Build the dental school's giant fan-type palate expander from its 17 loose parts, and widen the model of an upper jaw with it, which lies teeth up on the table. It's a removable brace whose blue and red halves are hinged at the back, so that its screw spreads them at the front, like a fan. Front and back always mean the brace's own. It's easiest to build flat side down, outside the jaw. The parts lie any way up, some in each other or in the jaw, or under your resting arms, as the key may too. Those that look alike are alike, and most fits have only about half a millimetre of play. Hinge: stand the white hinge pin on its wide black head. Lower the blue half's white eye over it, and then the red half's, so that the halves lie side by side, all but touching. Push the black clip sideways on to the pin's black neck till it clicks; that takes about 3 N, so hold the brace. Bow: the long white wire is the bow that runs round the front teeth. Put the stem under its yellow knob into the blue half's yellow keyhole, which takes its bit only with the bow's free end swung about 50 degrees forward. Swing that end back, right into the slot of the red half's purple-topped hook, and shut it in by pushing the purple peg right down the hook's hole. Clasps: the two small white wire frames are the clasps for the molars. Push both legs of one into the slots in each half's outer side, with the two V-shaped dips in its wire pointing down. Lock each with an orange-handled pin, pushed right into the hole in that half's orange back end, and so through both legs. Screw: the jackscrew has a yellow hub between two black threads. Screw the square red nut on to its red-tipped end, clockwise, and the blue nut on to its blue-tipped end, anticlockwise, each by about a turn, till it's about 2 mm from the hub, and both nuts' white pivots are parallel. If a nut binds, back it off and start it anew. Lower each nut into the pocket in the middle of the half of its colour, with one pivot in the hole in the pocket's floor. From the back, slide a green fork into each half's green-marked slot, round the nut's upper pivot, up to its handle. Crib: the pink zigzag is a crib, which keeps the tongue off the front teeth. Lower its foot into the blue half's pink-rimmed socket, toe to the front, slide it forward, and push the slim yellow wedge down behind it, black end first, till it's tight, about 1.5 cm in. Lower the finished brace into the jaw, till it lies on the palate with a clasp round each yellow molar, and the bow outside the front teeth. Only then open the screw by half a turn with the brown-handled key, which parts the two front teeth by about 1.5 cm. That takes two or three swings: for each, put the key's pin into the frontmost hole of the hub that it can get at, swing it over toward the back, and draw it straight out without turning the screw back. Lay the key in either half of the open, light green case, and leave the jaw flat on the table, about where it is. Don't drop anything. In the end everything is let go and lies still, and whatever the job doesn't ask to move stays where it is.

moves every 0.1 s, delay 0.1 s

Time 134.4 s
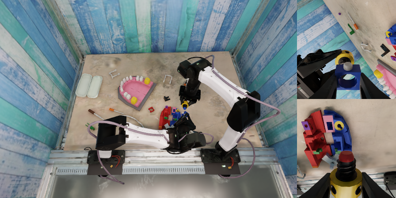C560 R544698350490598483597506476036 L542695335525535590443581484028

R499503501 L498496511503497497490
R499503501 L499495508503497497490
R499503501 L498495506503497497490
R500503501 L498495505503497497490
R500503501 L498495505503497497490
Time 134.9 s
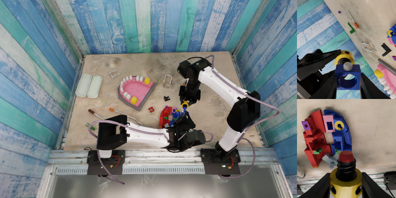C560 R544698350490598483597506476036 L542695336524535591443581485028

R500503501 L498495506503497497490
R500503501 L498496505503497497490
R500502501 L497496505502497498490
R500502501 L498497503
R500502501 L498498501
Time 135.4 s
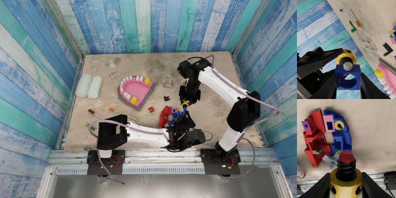C560 R544698350490598483597506476036 L541694338523532592445582485028

R500502501
R500502501
R500502501
hold
hold
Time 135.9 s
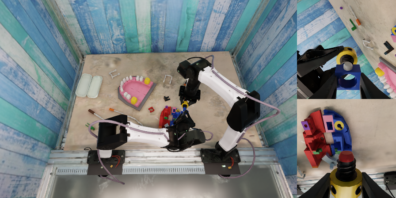C560 R544699350490598483597505476036 L541694338523532592445582485028

hold
hold
L501500503
L501500506500500501490
L501500508
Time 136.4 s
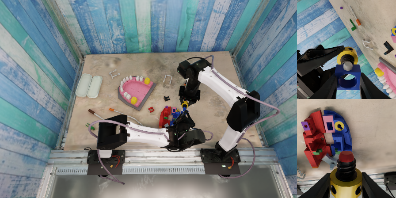C560 R544699350490598483597506476036 L541694338522532592446583485028

L502500506
L503500503
L503500500
L503500500
L503500500
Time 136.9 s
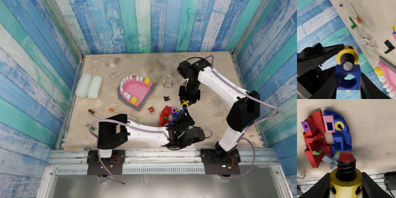C560 R544699350490598483597506476036 L540694340521531593446583484028

L503500500
L503500500
L502501500
L502501500
L502502499
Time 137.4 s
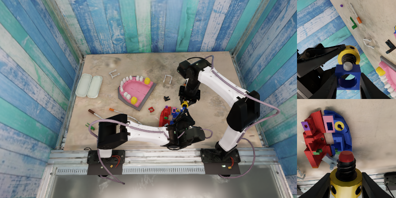C560 R544699350490598483597506476036 L541694340522531593445582485028

L501502499
hold
hold
hold
hold
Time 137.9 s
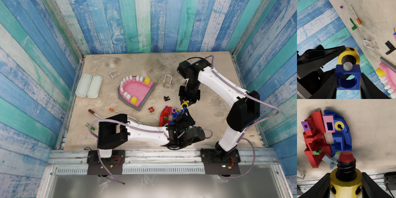C560 R544699350490598483597506476036 L541694340522532592445582485028

L500501501
L500502503500499501490
L500502503
L500501503
L500499502
L500497501
L500497501
L500497501
L500497501
L500497500
L500497500
L500497500
L500497500
L500497500
L500497500
L501498502
L501498504
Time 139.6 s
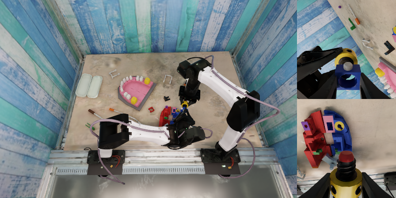C560 R544699350490598483597506476036 L541695341521532592444582485028

L501499504
L501499502
L502499500
L502500499
L502500499
L502500499
L502500499
L502500500
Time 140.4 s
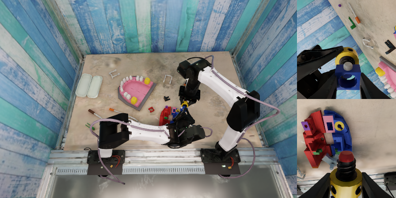C560 R544699350490598483597506476036 L541695342521532592444581484028

L502500500
L502499500
hold
hold
hold
hold
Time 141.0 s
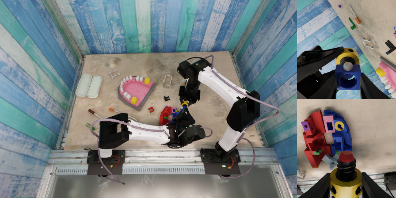C560 R544699350490598483597506476036 L541695342521532592444581485028

hold
hold
L501501501
L502501503501500499490
L502502504
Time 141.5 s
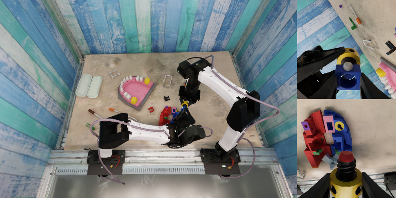C560 R544699350490598483597506476036 L542694342522532592445582485028

L502503506
L500504507
L500504508
R499500498 L499503507
R499500497 L499503506
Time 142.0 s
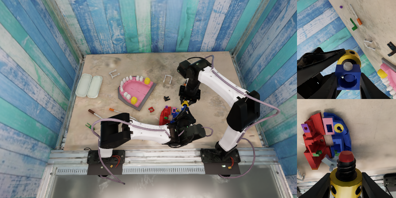C560 R544699351491598485597505476036 L542695343522531592444581486028

R498499496 L498503505
R498499496 L498503505
R498499496 L498503505
R498499496 L498503504
R498499496 L498503504
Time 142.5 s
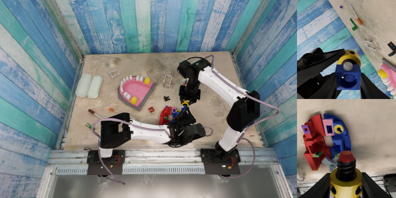C560 R544699352491599485597505476036 L543695343522531592444582486028

R498499496 L498502504
R498499495 L498502503
R498499494 L498502502
R499499494 L499502501
R499499494 L499502501
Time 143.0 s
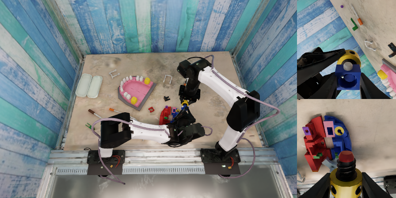C560 R544699352491599486597505476036 L542695344522531593445582486028

R499499494 L499502501
R499499494 L499501501
R499499494 L499501501
R499499494 L499501501
R499499494 L499501501
R499499494 L499501501
R499499494 L499501501
R499499494
R499499494 L498501498
R499499494 L497500495
R499499494 L496501495
R499499494 L495502495
R499499495 L495501495
R500499498 L497499495
R501499502 L498499495
R501499502 L499500495
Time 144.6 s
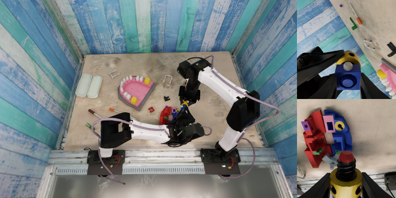C560 R544699350490598483597506476036 L542696344521531593445582486028

R501499502 L499499495
R501499502 L499498495
R501499502 L498499496
R501499502 L497500496
L498500497
L499500498
L499500499
L499501500
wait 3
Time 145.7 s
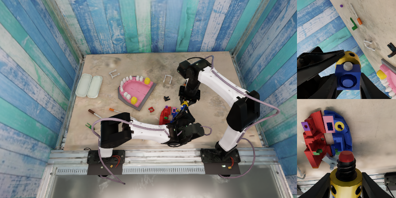C560 R544699351490598483597506476036 L542696344522530593446583486028

hold
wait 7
R501500500 L499501499497497492490
R500500500 L499501499494494482490
L499501499489488463490
R500500499 L499501499486483448490
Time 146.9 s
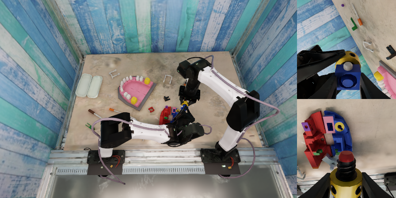C560 R544699351490598483597506476036 L542696344522530593459589481028

L499501499483479438490
R499500499 L499501499482477432490
L499500499481476430490
L499500499481476429490
R499500499 L499500499480475428490
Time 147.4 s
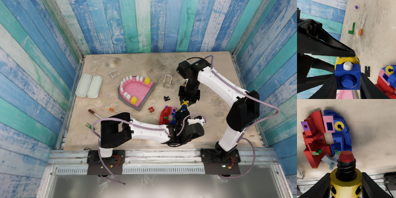C560 R544699350491598483597505477036 L542696344522531593539585463028

L499501499480475428490
R499500499 L499500499480475428490
L499500499480476428490
L500500499480476428490
R499500499 L500500499480476428490
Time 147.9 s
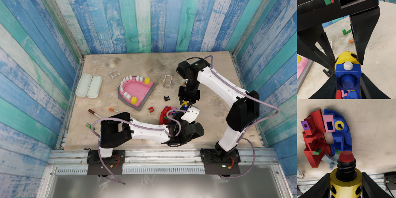C560 R543699350491598483597505476036 L542696345522531593595514473028

L500500499480476428490
L500500499480476428490
R499500499 L500500498480476428490
R499499499 L500499499480476429490
R498499499 L499499499483479439490
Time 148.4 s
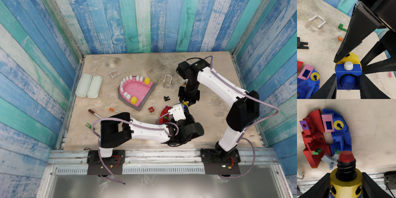C560 R544700350491598482597504476036 L542696345522531592567427509028

R498498499 L499498499486482448490
R498498500 L499498499491487466490
R498498500 L499498499495492480490
R498498500 L499497499497496490490
R498498500 L499497499499497495490
